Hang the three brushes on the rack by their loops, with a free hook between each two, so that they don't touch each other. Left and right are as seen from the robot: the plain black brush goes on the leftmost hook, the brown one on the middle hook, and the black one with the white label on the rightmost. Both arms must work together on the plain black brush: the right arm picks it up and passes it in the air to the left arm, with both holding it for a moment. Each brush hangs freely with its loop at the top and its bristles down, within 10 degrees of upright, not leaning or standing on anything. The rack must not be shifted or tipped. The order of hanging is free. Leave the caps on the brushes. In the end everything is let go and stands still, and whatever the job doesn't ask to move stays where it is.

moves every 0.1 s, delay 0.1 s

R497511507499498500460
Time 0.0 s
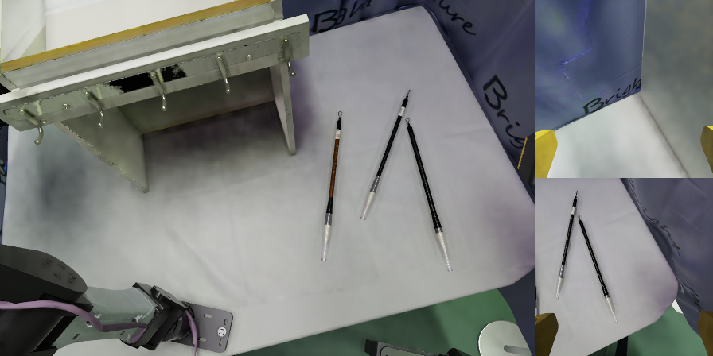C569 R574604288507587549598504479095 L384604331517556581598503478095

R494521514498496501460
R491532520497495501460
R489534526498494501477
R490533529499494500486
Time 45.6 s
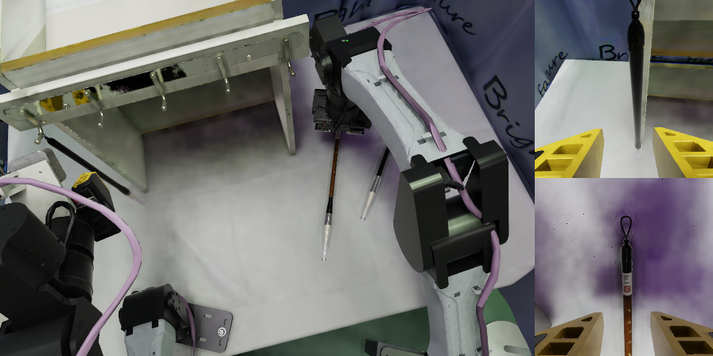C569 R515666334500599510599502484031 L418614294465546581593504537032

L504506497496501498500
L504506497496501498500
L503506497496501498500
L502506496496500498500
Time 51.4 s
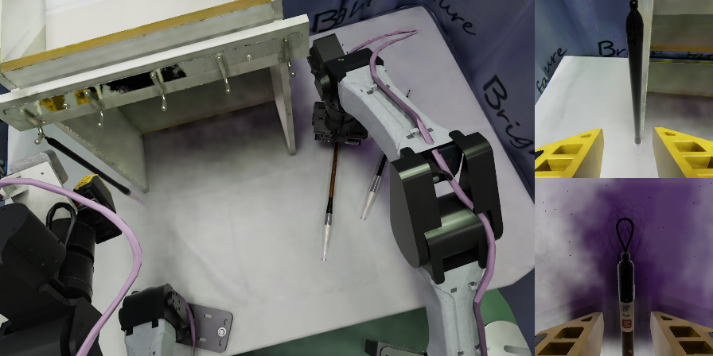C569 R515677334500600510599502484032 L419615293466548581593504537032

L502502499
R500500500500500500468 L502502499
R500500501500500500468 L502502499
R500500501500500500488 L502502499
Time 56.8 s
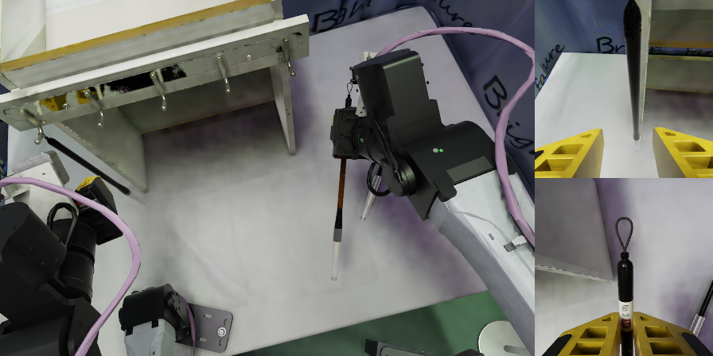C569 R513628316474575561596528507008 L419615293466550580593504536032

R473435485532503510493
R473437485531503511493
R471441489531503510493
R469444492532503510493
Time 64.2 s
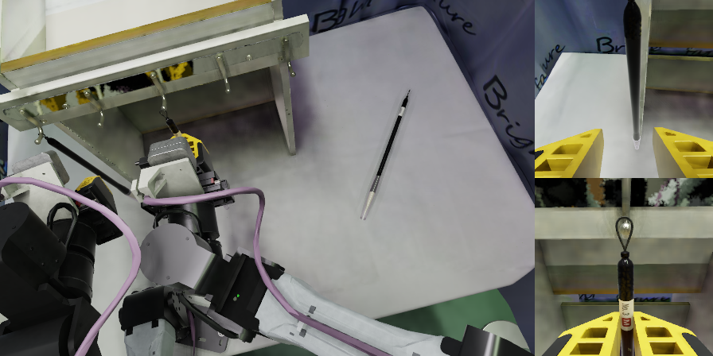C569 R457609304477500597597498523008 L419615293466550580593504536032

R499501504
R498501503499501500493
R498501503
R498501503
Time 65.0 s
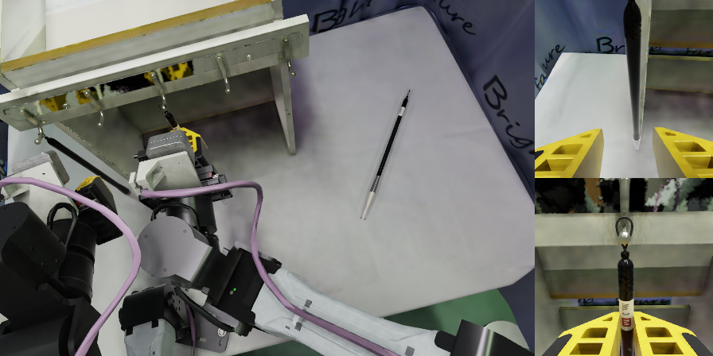C569 R457609306478500598598498522008 L419615293466550580593504536032

R499506506502501500493
R498503505
R499501504503501501493
R499502504503501501493
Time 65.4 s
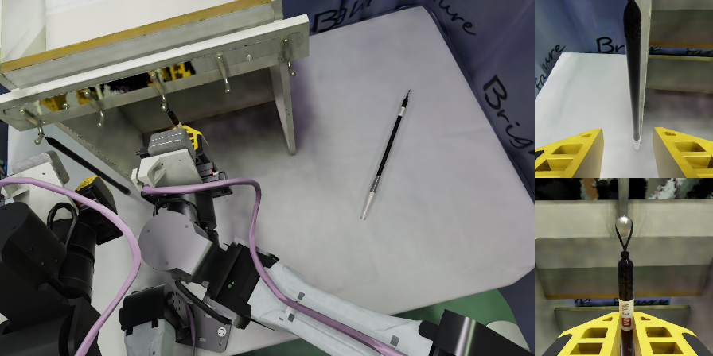C569 R457610308479499598598498521008 L419615293466550580593504536032

R499503504503501501493
R499503505503501500493
R500503503
R500502502
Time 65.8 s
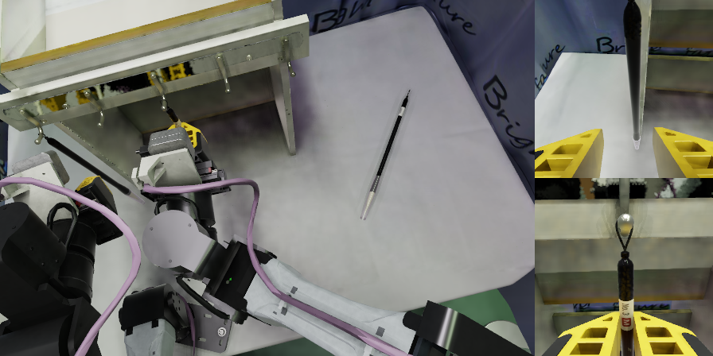C569 R456611310480496598598498520008 L419615293466550580593504536032

hold
R500502500
R500503500
R500504500
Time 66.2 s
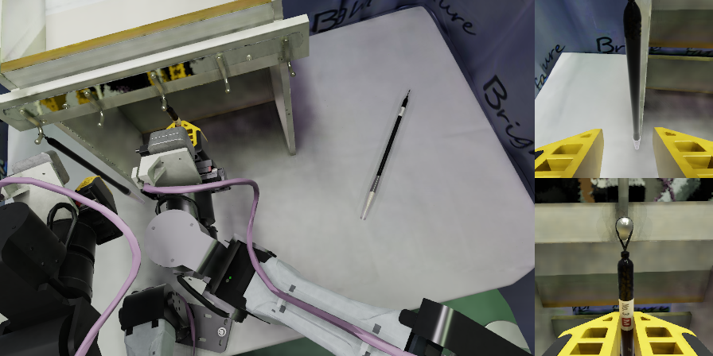C569 R456610310480495598598498520008 L419615293466550580593504536032

R500504500
R500504500
R500504500
R500504500
R500504500
R500504500
R500504500
R501503500
R501502500
R501502500
R501502499
R501502499
hold
hold
R501502499
R501502500
R500502500
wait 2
R501502500500500500525
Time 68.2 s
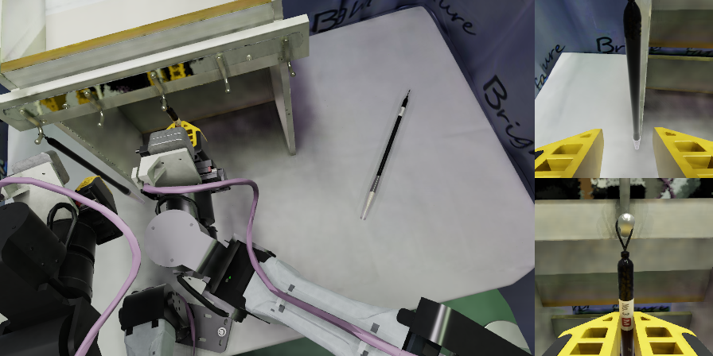C569 R456611310480495598598498520008 L419615293466550580593504536032

R501502500500500500525
R501502500500500500519
R501503500
R501503500
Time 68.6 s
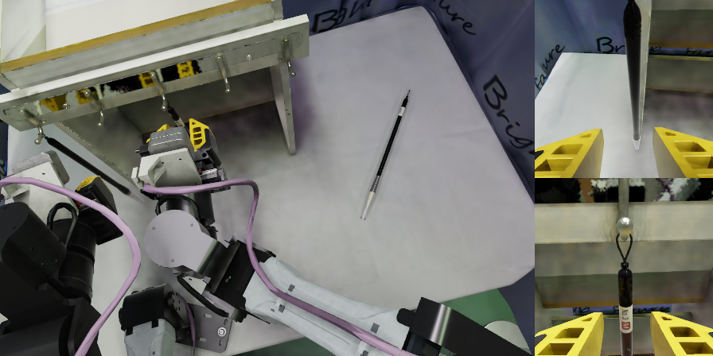C569 R456610310480494598598499520031 L419615293466550580593504536032

R501504500
R500503500
R500502500
R502502492
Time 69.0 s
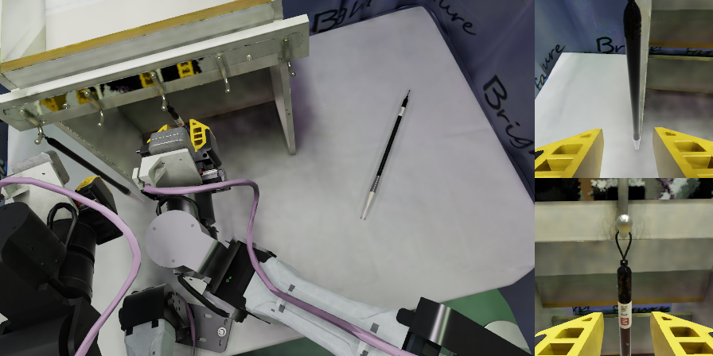C569 R456611310480494598598498520031 L419615293466550580593504536032

R504503485
R515507479495500500500
R525505474492500501500
R536503481489500504500
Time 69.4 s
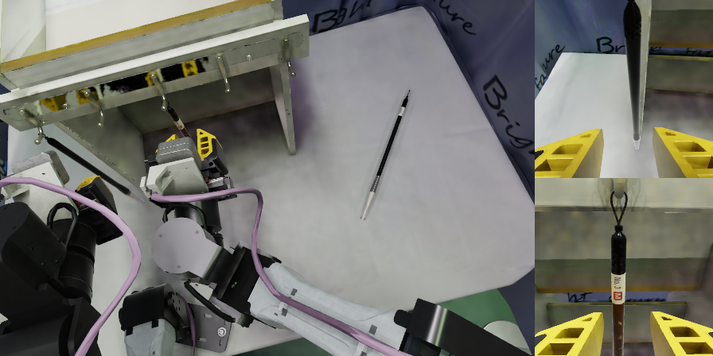C569 R458616308480498598598495519031 L419615293466550580593504536032

R541504491486502506500
R539513499485502505500
R539525505482503503500
R539532505480503502500
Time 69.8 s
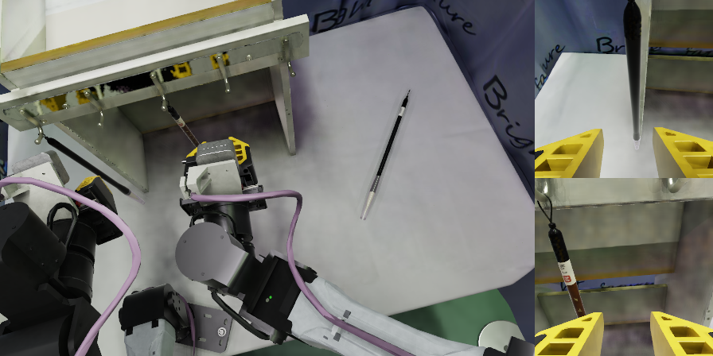C569 R470616305483507598599502517031 L419615293466550580593504536032

R536530504480503502500
R536528504480504502500
R537528505480504502500
R534526504481504502500
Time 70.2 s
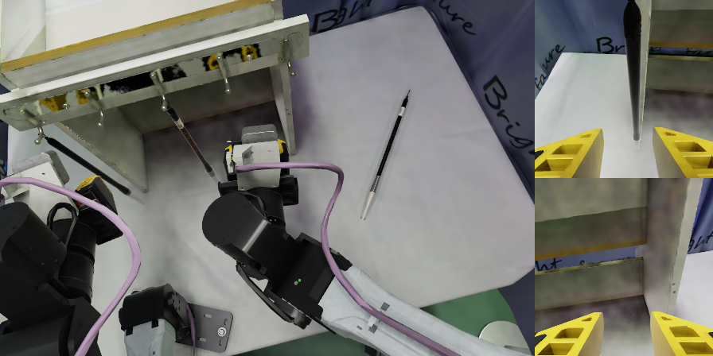C569 R482624309488524596599506511031 L419615293466550580593504536032

R534524505481505502500
R533522506481505502500
R529516506483505502500
R528511509483506503500
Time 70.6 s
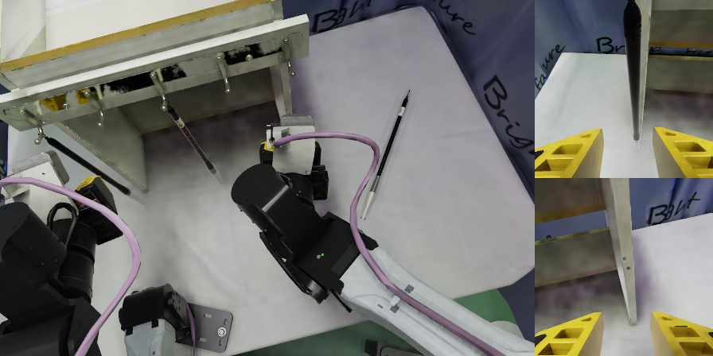C569 R494633313496542591600506502031 L419615293466550580593504536032

R528510511483506504500
R525510510484505503500
R527517511482506502500
R527520511480505501500
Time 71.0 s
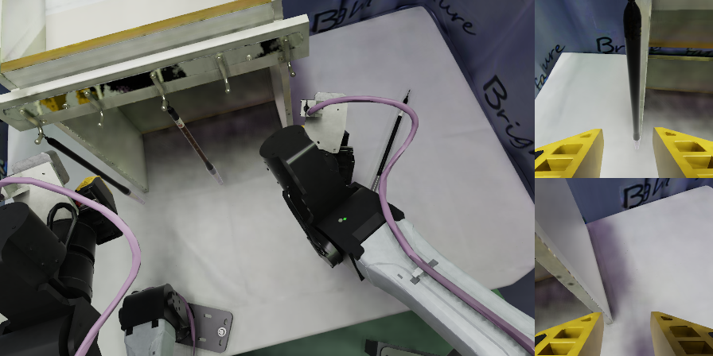C569 R504636318502554584599508493031 L419615293466550580593504536032

R525517511482505502500
R527515513481505502500
R526515513480505503500
R522512512482505502500
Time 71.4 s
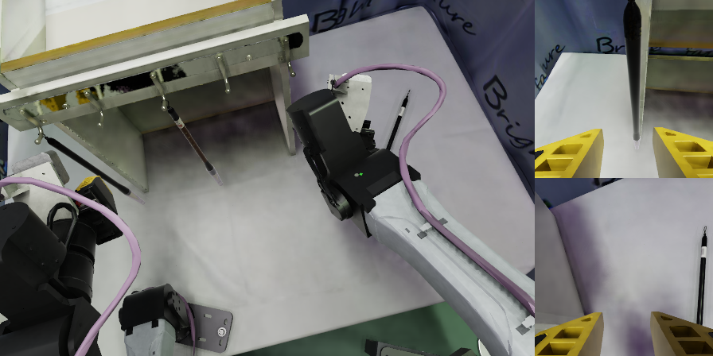C569 R513641325507567574598507484031 L419615293466550580593504536032

R524514512481505502500
R524516511479505502500
R520514509481504502500
R524516510480505502500
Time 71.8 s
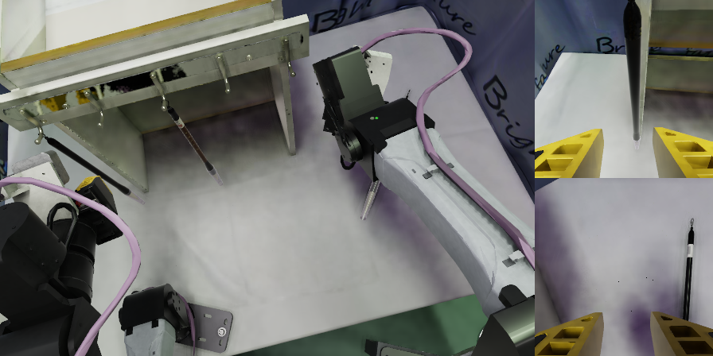C569 R522645333510578561597506476031 L419615293466550580593504536032

R524517508479504502500
R520515507481503502500
R524518506479503502500
R524521504477503502500
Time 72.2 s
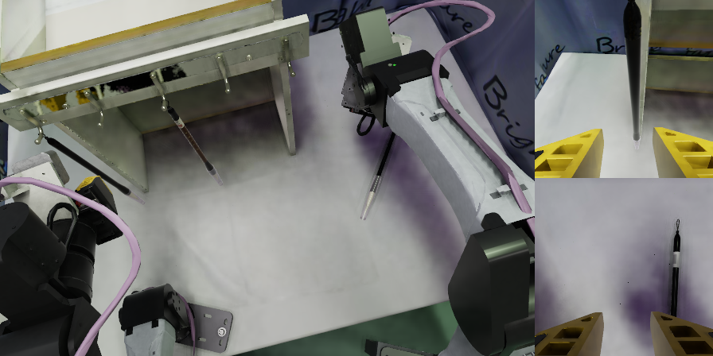C569 R530650340512587548595504468031 L419615293466550580593504536032

R521519503479502502500
R522522499479503502500
R520522492479502502500
R517520493480501502500
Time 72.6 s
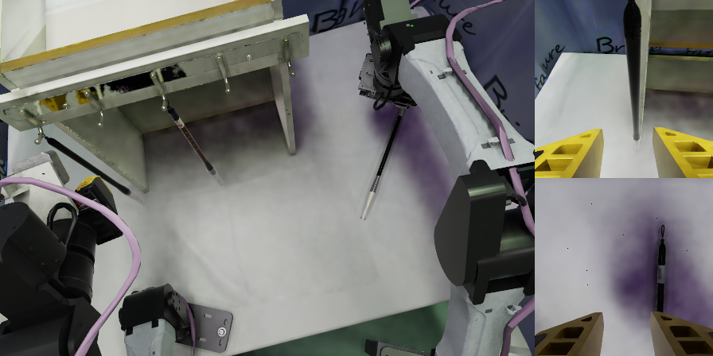C569 R538656347512593533593501463031 L419615293466550580593504536032

R513516490483501502500
R510514487484500502500
R507511486486500502500
R506509488488500502500
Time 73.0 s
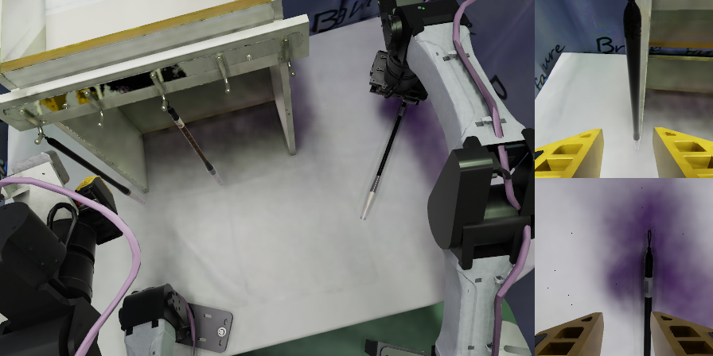C569 R543662349511597522592498461031 L419615293466550580593504536032

R506509488488500501500
R506508487489500501500
R505507487490500501500
R504507486490500501500
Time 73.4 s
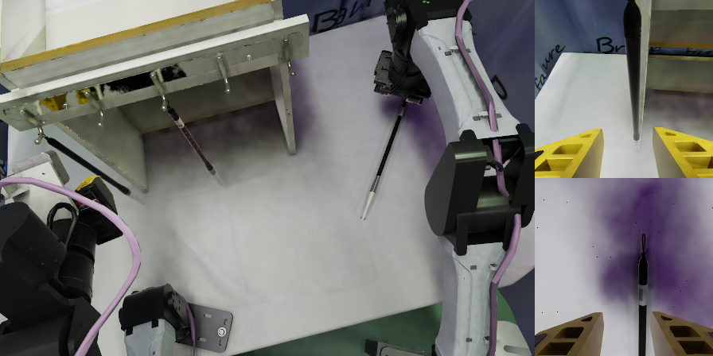C569 R545664349510598517592497461031 L419615293466550580593504536032

R505506488490500501500
R504506489491500501500
R502504488492500501500
R500502486492500501500
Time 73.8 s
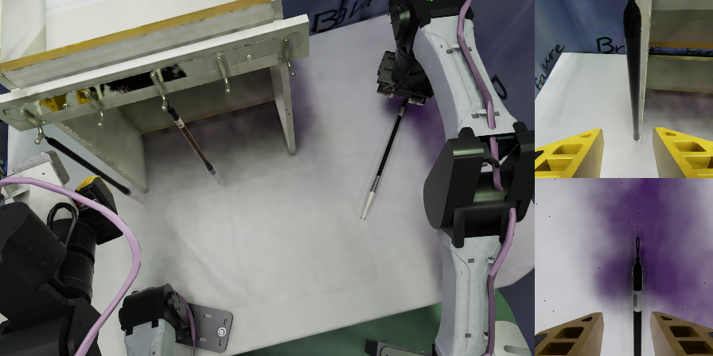C569 R547666349510599513592496460031 L419615293466550580593504536032

R499500487494500501500
R499500489494500500500
R499501488494500500500
R499501488494500500500
